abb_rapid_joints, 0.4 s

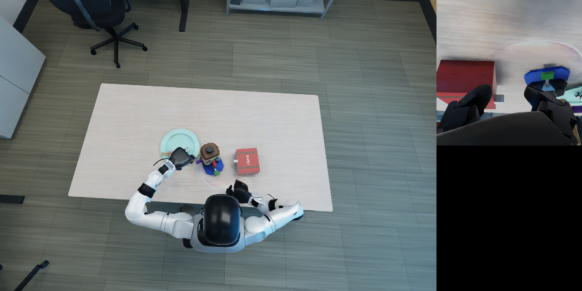R joints -70 -77 127 -33 -85 43 -29, 198 -80 101, 66 14 -74, -21 98 0, 41, tips -11 56 132, -12 105 130, -47 41 57. L joints -33 90 -20 -18 8 -16 -12, 265 178 216, 1 0 -100, 60 -80 0, 43, tips 5 57 124, 5 110 130, 45 46 56. Camera 65 16 1132, 32 1 -95, 8 -100 1
T_ROB_R: MoveAbsJ [-69.7,-77.5,127.3,-33.1,-85.4,42.8,-29.3], vmax, fine, tool0;
T_ROB_R: g_MoveTo 41.3;
T_ROB_R: Set_thumb [-10.5,56.3,131.7];
T_ROB_R: Set_index [-12.3,105.2,130.1];
T_ROB_R: Set_middle [-47.3,40.7,57.2];
T_ROB_L: MoveAbsJ [-33.3,89.6,-20.2,-17.6,7.8,-15.5,-12.1], vmax, fine, tool0;
T_ROB_L: g_MoveTo 42.7;
T_ROB_L: Set_thumb [5.0,57.4,124.1];
T_ROB_L: Set_index [4.8,109.5,130.4];
T_ROB_L: Set_middle [45.0,46.1,56.4];

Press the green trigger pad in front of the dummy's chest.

Stop;
